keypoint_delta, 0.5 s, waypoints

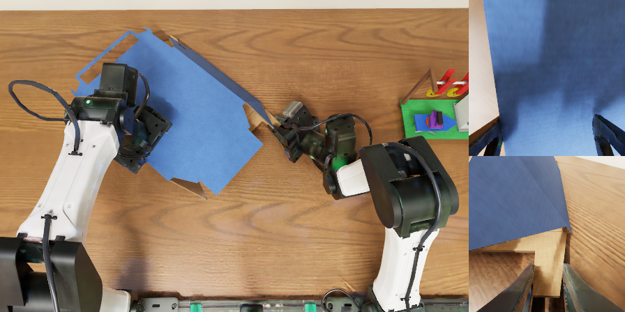R 99 865 373, -71 36 60, 65 1 76, 24. L -170 762 283, 14 97 19, 58 -23 78, 73. Camera 883, 0 95 32, 100 0 0

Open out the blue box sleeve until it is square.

R498500498501497502486496488 L503498504500501496504499504
